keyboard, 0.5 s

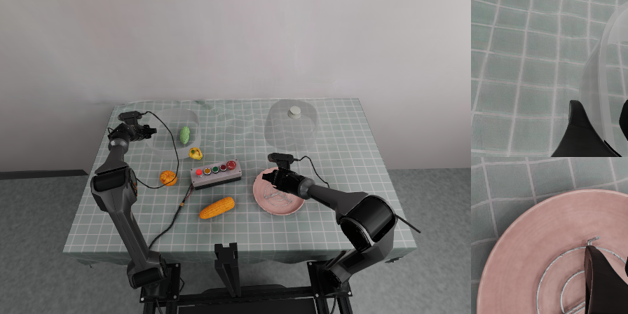R 153 824 431, 11 86 49, 98 -1 -21, 24. L -398 807 648, 0 75 66, 99 -8 8, 30. Camera 884, -2 84 54, 100 2 0

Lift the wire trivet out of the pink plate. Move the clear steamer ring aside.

R> d2 f18 w10 L> a1 f16 w14 x1
